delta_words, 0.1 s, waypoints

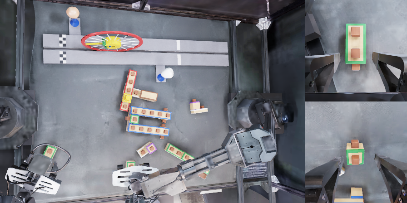R 144 829 -183, -4 100 -1, -100 -4 1, 54. L -143 842 -150, 19 87 46, 92 1 -39, 53. Camera 870, 27 96 7, 96 -27 0

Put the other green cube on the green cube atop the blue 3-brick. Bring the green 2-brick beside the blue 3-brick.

R right 6 down 24 away 2 tipaway 1 tipright 2 open 1 L right 2 down 6 away 2 tipaway 0 open 1
